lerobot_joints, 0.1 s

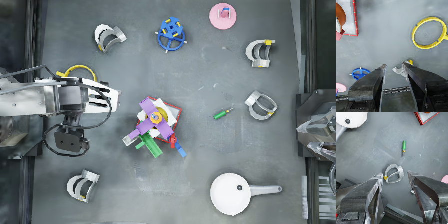R joints 8 -52 42 0 72 -31, -26 -278 245, -6 44 -89, 78 58 24, 37. L joints 7 -10 27 10 70 102, 80 171 168, 17 -4 -98, 17 99 -1, 23. Camera -4 6 721, 6 0 -100, 0 -100 0
{"right_j1.pos": 7.8, "right_j2.pos": -52.5, "right_j3.pos": 42.0, "right_j4.pos": 0.1, "right_j5.pos": 72.2, "right_j6.pos": -30.7, "right_grip.pos": 62, "left_j1.pos": 7.3, "left_j2.pos": -10.3, "left_j3.pos": 26.8, "left_j4.pos": 10.5, "left_j5.pos": 69.9, "left_j6.pos": 102.4, "left_grip.pos": 38}

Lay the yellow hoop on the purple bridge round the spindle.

{"right_j1.pos": 7.8, "right_j2.pos": -52.5, "right_j3.pos": 42.0, "right_j4.pos": 0.1, "right_j5.pos": 72.2, "right_j6.pos": -30.7, "right_grip.pos": 62, "left_j1.pos": 19.8, "left_j2.pos": -8.2, "left_j3.pos": 34.4, "left_j4.pos": 4.3, "left_j5.pos": 62.5, "left_j6.pos": 106.9, "left_grip.pos": 36}
